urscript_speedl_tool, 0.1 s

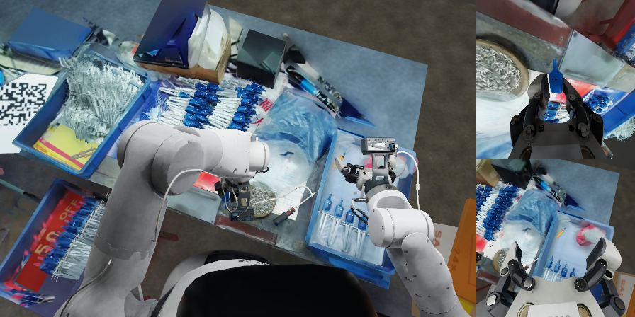R 324 764 276, 1 58 82, 100 0 -2, 126. L -39 956 222, -25 94 -21, -96 -28 -9, 24. Camera 1001, 0 94 34, 100 0 0

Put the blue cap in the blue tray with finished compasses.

speedl(in_tool([0.000, 0.000, 0.000, 0.00, 0.00, 0.00]), a=5) # right
rq_move(0) # right
speedl(in_tool([0.002, 0.004, 0.017, 0.00, 0.00, 0.00]), a=5) # left
rq_move(255) # left
